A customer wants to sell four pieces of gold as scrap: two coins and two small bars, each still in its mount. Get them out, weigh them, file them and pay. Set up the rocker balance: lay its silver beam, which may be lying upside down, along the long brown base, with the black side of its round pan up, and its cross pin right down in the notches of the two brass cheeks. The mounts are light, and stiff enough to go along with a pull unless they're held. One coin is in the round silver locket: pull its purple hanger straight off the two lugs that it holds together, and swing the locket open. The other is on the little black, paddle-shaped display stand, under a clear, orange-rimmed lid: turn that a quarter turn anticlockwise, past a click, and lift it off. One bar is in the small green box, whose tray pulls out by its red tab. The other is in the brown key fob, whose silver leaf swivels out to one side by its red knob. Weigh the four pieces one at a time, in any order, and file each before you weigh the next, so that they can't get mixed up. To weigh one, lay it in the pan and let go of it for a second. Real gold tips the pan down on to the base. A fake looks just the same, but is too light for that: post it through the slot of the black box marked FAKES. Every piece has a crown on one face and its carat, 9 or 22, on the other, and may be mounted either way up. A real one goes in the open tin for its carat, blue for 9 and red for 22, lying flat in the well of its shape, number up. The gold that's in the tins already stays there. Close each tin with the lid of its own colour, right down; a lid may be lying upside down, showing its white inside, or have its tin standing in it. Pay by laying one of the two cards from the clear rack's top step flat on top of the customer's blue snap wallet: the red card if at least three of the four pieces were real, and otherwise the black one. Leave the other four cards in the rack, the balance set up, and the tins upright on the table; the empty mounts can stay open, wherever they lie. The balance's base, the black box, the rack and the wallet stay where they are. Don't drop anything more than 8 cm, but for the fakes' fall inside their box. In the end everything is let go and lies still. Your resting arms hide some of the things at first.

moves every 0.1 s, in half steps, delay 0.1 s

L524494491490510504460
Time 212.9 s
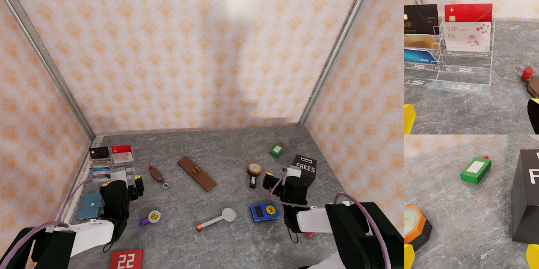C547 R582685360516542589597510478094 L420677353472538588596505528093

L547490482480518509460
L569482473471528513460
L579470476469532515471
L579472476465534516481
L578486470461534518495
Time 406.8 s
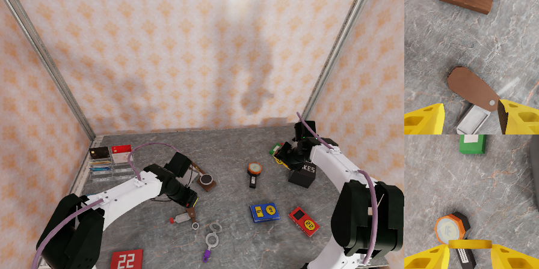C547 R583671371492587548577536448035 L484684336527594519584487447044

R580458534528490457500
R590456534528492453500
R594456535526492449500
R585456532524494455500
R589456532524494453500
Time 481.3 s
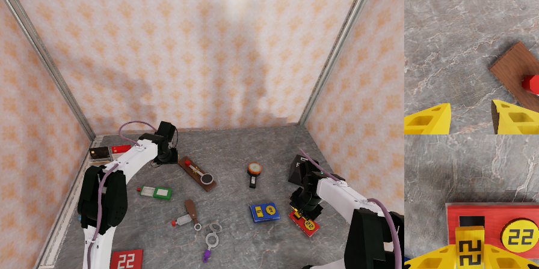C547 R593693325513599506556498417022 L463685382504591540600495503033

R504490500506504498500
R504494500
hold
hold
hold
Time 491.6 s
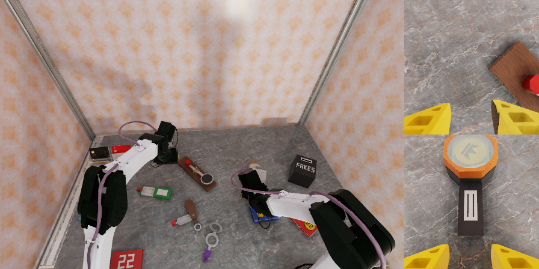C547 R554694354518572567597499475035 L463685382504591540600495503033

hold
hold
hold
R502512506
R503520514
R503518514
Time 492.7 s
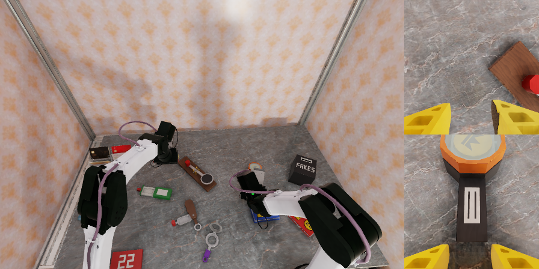C547 R554699356519572567597497476035 L463685382504591540600495503033

R505502524504500506500
R503504522502500506500
R501502522502500506500
R499500520502500506500
R497496518502500508500
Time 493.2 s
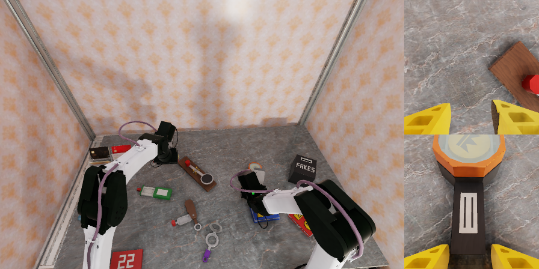C547 R555701358519571568597497476035 L463685382504591540600495503033

R497496516500500506500
R497496514500500506500
R499496514500500506500
R499496514500500506500
R497496514500500506500
R496496510
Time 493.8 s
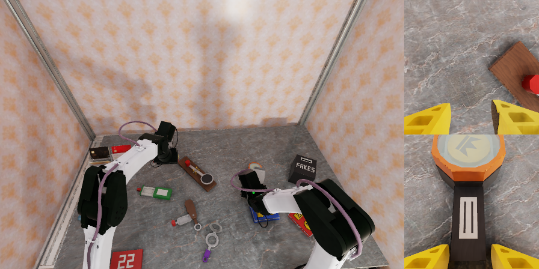C547 R555701359519571568597498475035 L463685382504591540600495503033

R496496506
hold
hold
hold
hold
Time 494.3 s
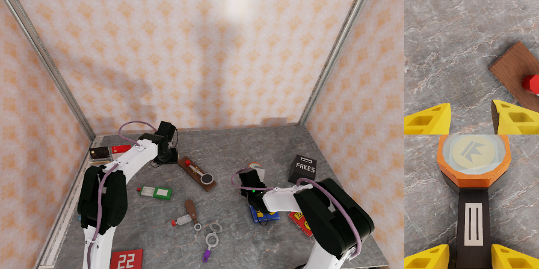C547 R554701360517571568597500476035 L463685382504591540600495503033

R502500498500500500481
R502500498500500500481
R502500498500500500489
R502500498500500500491
R500500498500500500491
R500500498500500500491
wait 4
R500492498
R500486498
R500478498
R500470498
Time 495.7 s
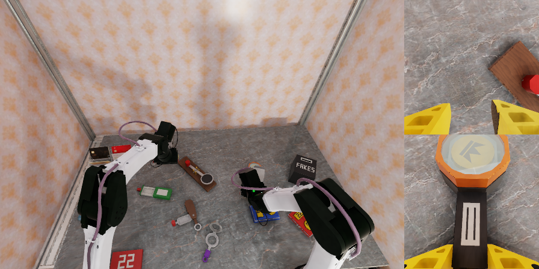C547 R555701359517572568597500476026 L463685382504591540600495503033

R500462500
R498454506
R496430510
R491406514508500502490
R467394512512494503490
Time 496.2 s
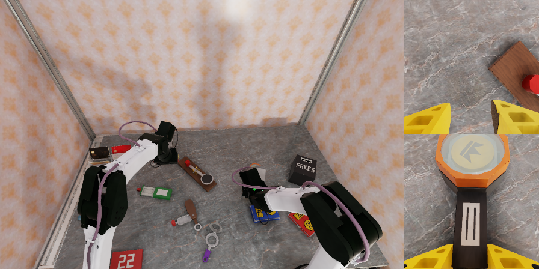C547 R555696357518574564597497476026 L463685382504591540600495503033

R446398505512488503490
R432416495508484502490
R417434482504480500490
R415440480506480500490
R411440478508480502490
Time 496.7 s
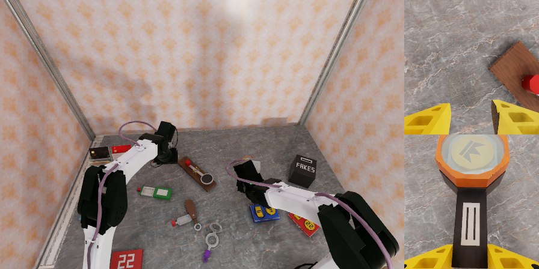C547 R544685356510574566599497488026 L463685382504591540600495503033

R437446487510488502490
R437444487512488505490
R431446485514488507490
R415442476514484507490
R433444487514490507490
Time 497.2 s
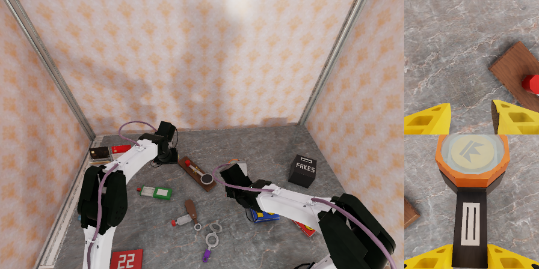C547 R530683349501576565600496502026 L463685382504591540600495503033

R437446485516490509490
R435452479514490507490
R420454466514484507490
R435454479514490507490
R439458479514490509490
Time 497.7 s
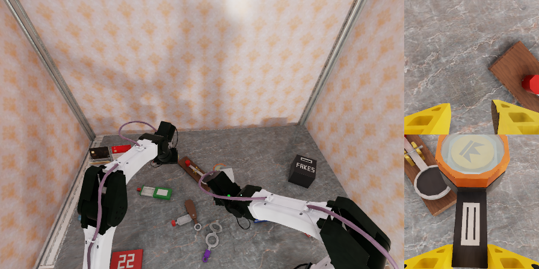C547 R517681342492576565599497516026 L463685382504591540600495503033

R439462473514490507490
R424466458512486507490
R437468471512490507490
R441470471512492509490
R442478467510490506490
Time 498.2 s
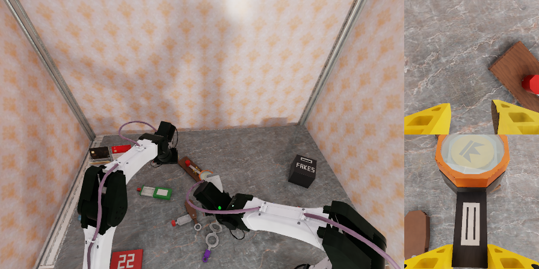C547 R507679334484575564596498527026 L463685382504591540600495503033

R428482453510486506490
R440482465510490506490
R444486465510490506490 L501500482494502500538
R442488461510490506490 L502500464486502501538
R430492447510486506490 L503500446480504501520
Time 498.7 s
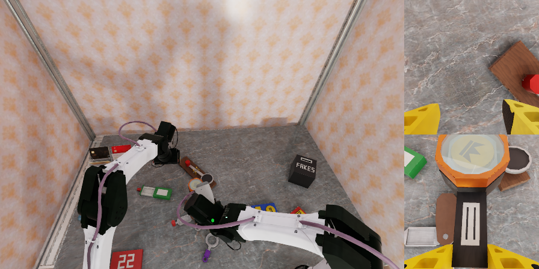C547 R498680324477575562592498538026 L462685381503592539600495503071

R442490461510490508490 L504496452482504501500
R444490463510492510490 L507492440478504501500
R442490459509492512490 L508490426474504501500
R431496443509486512490 L508488412470506501500
R442494457509490512490 L512486426476506501500
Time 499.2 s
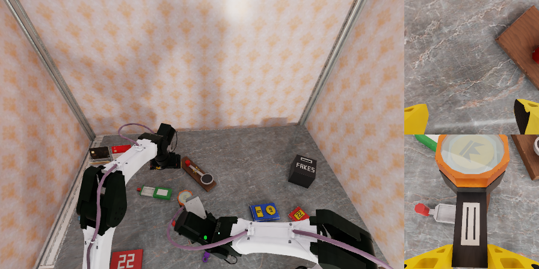C547 R490683312470576558587496550026 L461686373502596526600497502071

R446498457509492512490 L514490421474506501500
R448504453509492514490 L512496412468506502500
R441512437509486512490 L511498398462506502500
R454510452507492512490 L510498416470504503500
R464520458508492510490 L510494408468504502500
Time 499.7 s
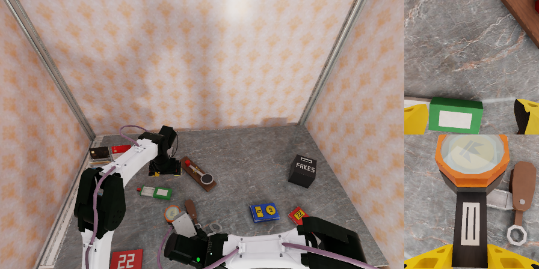C547 R482686301462575554580498560026 L462685361502599511600498499071

R468530456508492510490 L509494398464504502500
R468536452508490508490 L509494394462504502500
R474546459508494508490 L507492386458506504500
R479546477508500510490 L508492380456506504500
R482540489508504510490 L506492384458504504500
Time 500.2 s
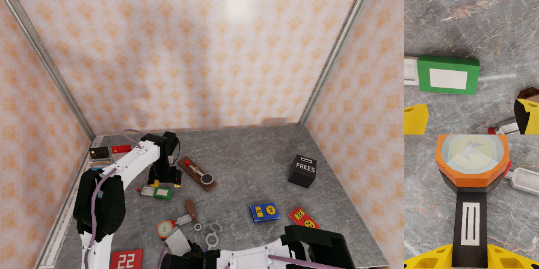C547 R479695293458575551575497566026 L464685347501600493600499496071

R486534495508506510490 L506490380456504504500
R486524497507506512490 L504488378454504504500
R488520499507506512490 L504488384456504504500
R490512500508506510490 L504486382456504506500
R494508498506504508490 L503486388458504506500
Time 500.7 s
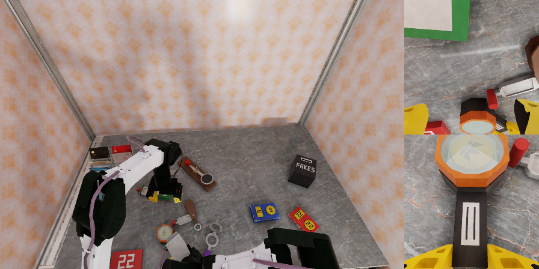C547 R477700293457574552576498565026 L465686331499596472600499493071

R498506496506504506490 L501484394460504506500
R498506496506504504490 L498482416468502504500
R498506496504504504490 L498484426470502505500
R498506496504504504490 L497484430474502505500
R500504496504502504490 L497486430474502505500
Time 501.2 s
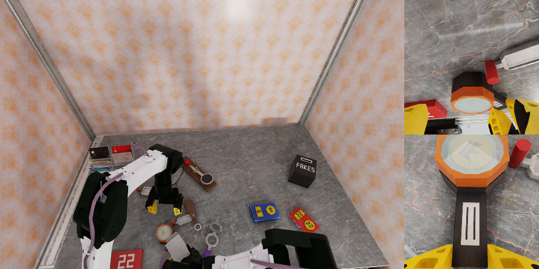C547 R477700293456573553576499565026 L465686321498592460600499492071

R500504498 L497484432474502505500
L497482442478502505500
L496488448480502505500
L494492450482502505500
L494496450484500505500
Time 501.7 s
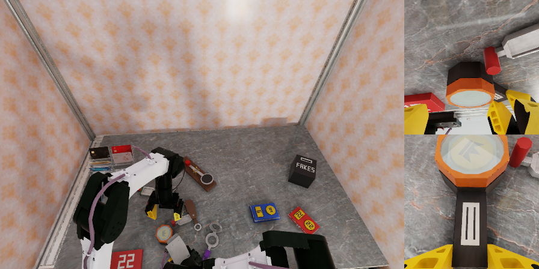C547 R477701293455572554577499564026 L465687316497589455600499491071

L496496454486500503500
L500492462490500502500
L503492472492500502500
L503490476492500502500
L503492478492500502500
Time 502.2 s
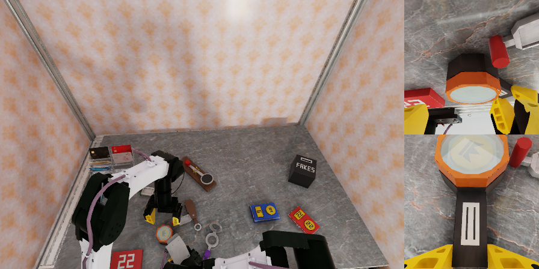C547 R477701293455571554577499564026 L465687314496588453600500491071

L503492478492500502500
L503492478492500502500
L501492478492500502500
L499492480494500502500
L495492486494500504500
L494492490
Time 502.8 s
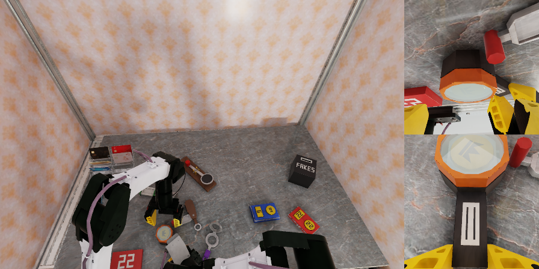C547 R477701293455571554577499564026 L465687312496587451600499491071

L496494492
L496496496
hold
hold
hold
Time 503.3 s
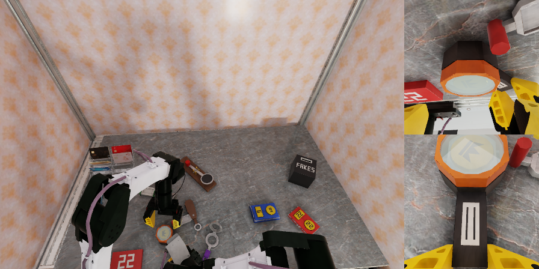C547 R477701293455571554577499564026 L465686310495586449600500491071

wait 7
L500508500
L500516498502504498500
L500522494
L498530492504506498500
L500534490504506498500
L502534494506504496500
L502528500508504496500
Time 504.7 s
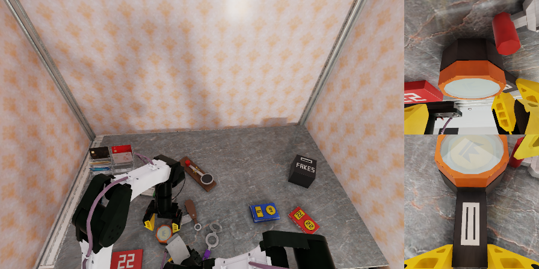C547 R477701293455571554577499564026 L464689308494585448599501490071

L502526502508502496500
L504524502508502496500
L502522500508502496500
L502520500506502496500
L502520500506502496500
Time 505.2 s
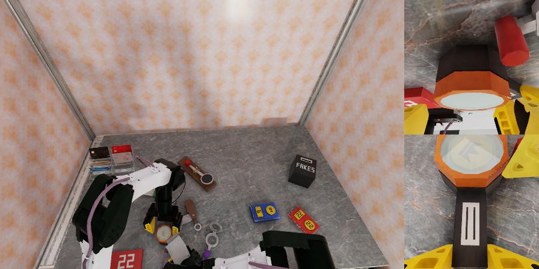C547 R477701293455571554577499564026 L464692307494585448599501489071

L504518502506502496500
L504516502506502496500
L504514502506502496500
L504512502506502496500
L502512502506502498500
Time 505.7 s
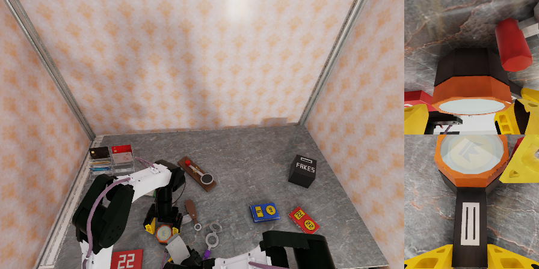C547 R477701293455571554577499564026 L464693306494585448599501489071

L502510502506502496500
L502508504
L502506504
L502504504
hold
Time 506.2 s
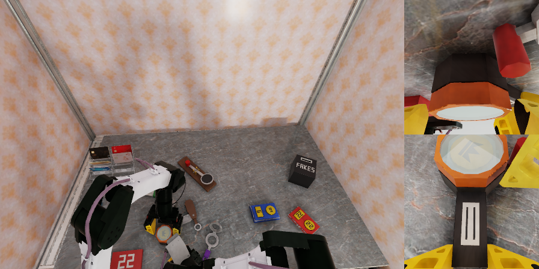C547 R477701293455571554577499564026 L465694307495587451599500489071

hold
hold
hold
L498498500500500500478
L498500500500500502478
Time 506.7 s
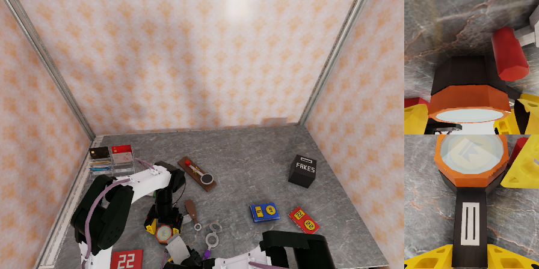C547 R477701293455571554577499564026 L465694307495587451599499489061

L498500498498484502488
L500500500498468500493
L500500500498454500493
L502500498498442500493
L504500498496438500490
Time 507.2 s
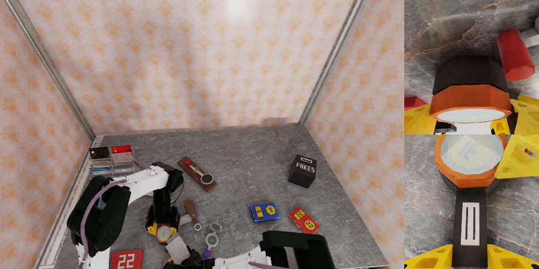C547 R477701293455571554577499564026 L464694307501588452600499501056

L504500498496436500490
L506500500494434500490
L506500500494434500490
L508500502494434500490
L508500502494434500490
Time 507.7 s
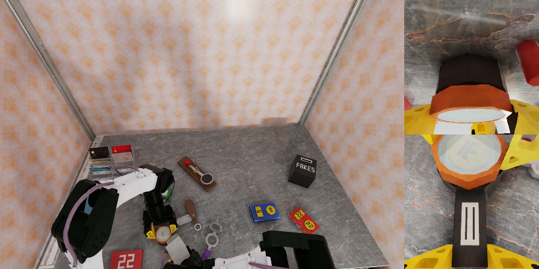C547 R477701292455571554576499565026 L464694306517588456594498534056

L508500502494434500490
L508500502494432500490
L508500502492432498490
L508500504492432498490
L508500504490434498490
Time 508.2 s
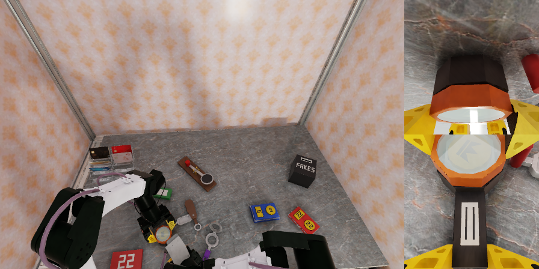C547 R477701292455571554576499565026 L464694306532588465577497564056

L508500504490434498490
L508500504490434498490
L506500504492434498490
L506500504490434496490
L506500504490434496490
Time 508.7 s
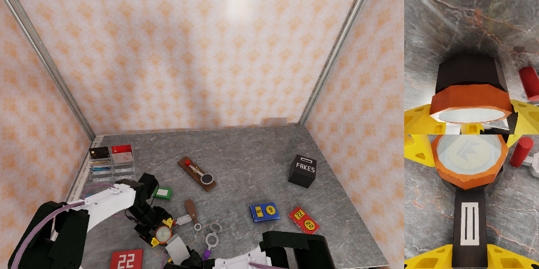C547 R476701292455571554576499565026 L464694306541588479551497586056

L508500506490434496490
L508500508490434494490
L506500508490434494490
L506500508492434494490
L506500506492452494490
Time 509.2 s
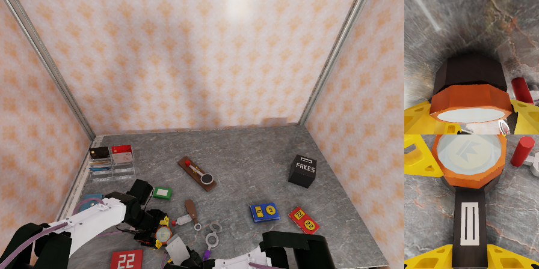C547 R476701292455571554576500565026 L464694306547588495517496598056

L506500508492468496490
L504502508492482496490
L504504508494488498490
L504492506496492498490
L504482508496492498490
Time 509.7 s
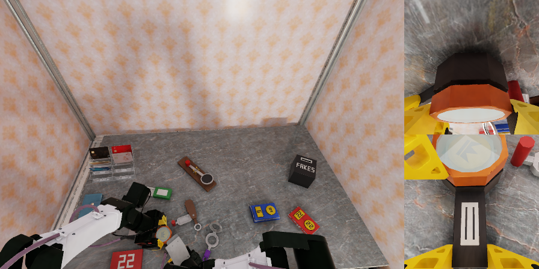C547 R476701292455571554576500565026 L464693306548587498506499600056

L504476506498494498490
L504470506
L504466506
L504466506
L506466510
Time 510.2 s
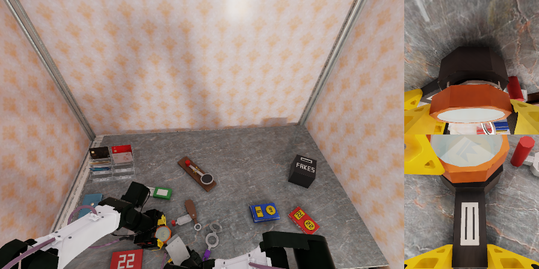C547 R476701292455571554576500565026 L464691305548588498504500600056

L505464512
L507468512
L507474512
L505480512
L505482514
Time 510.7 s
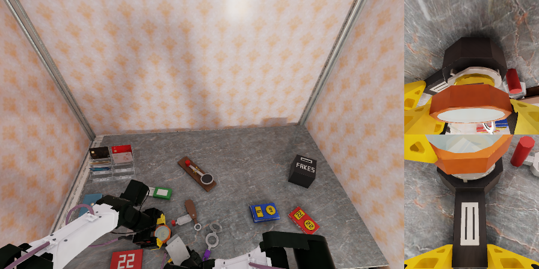C547 R476701292455571554576500565026 L464689305548588498503501600056

L507482514
L507484514
L504492506
hold
hold
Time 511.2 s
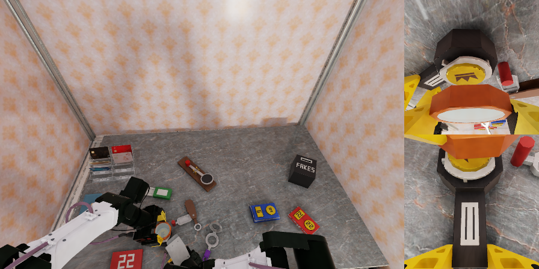C547 R476701292455571554576500565026 L465686307549587499503499600056

hold
hold
hold
R502500500500500500530 L477490511
R502500500500500500530 L455478520
R504494494500500500520 L430480531
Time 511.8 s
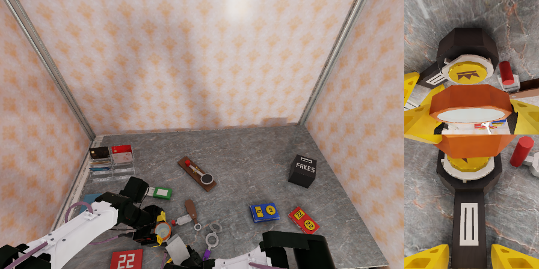C547 R477701292455571554577500564054 L463684309549587500501499600056

R507488486 L419490528
R509482482 L417504518494510500490
R515470479 L419516514494512500490
R523460473 L421522514494514500490
R526452469 L421528514496514500490
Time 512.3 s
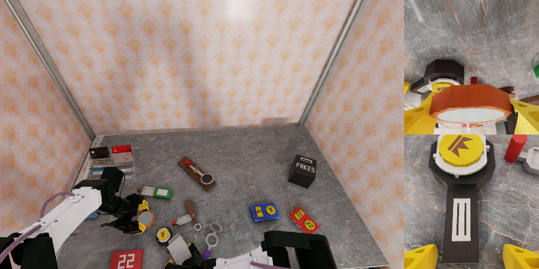C547 R480701292458573554577497564055 L446683317549587502498499600056

R511454475502500506500 L448522506496514500490
R525450477502502508500 L450534506498512500490
R545446478502502506500 L448546506498512500490
R547446478502502506500 L446550507496508500490
R549440478502500508500 L456560506498506502490
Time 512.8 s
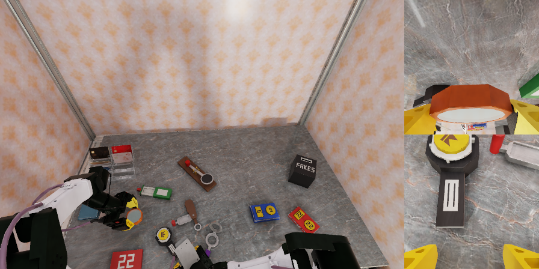C547 R487695289458573554577496564055 L435689320551586499500501600056

R553442479500500508500 L468564508502508502490
R559450479 L478564507504508504490
R553452483 L482566501502506504490
R541462484 L488550495502504504490
R535470486 L490540490
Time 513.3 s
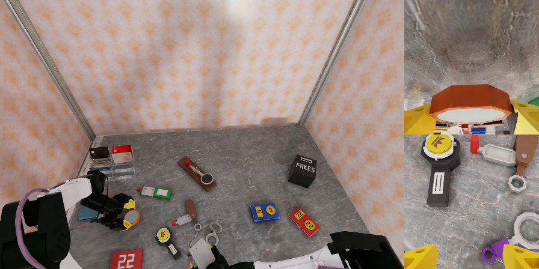C547 R497687287457572554577498564055 L432696323551586500502499600056

R500478500498488496488 L491532486
R469484515494472490488 L491530484496504504490
R443486525491458486493 L493528482494504502516
R421484528487448485500 L493528480494504502516
R409484522485440483500 L493524482494502502512
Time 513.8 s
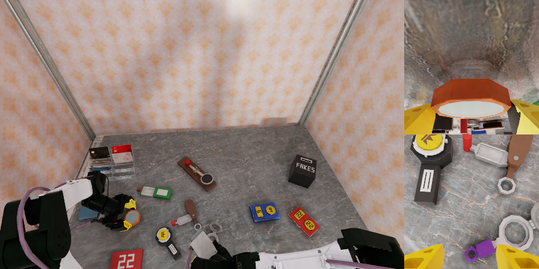C547 R496687293459578547570493571043 L432698323551586500503499600071

R407486516485436483500 L493516488
R411488514485434483500 L490502496
R415490512483434481500 L490494500
R419490512483434481500 L488484499
R421490512483434481500 L486476499
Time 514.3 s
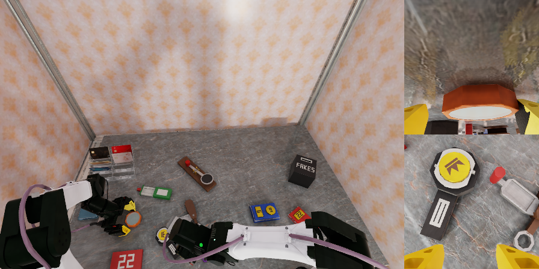C547 R481687301459587527544492590043 L430700321550586499503499600071

R427492511483434481500 L486468499
R434494509481436479500 L484460501
R454496496485452485500 L490462502
R469496488485460487500 L492450500
R479496483484466489500 L494442498
